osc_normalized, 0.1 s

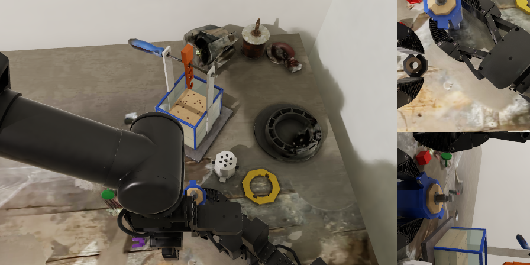R 387 107 34, 54 82 -18, 83 -55 0, 53. L 287 135 69, 2 -1 -100, -99 -16 -2, 35. Camera 150 59 777, 50 8 -86, 15 -99 0

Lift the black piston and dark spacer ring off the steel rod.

[0.000, 0.000, 0.000, 0.000, 0.000, 0.000, 0.77, 0.002, -0.001, -0.078, -0.003, -0.008, 0.000, 1.00]
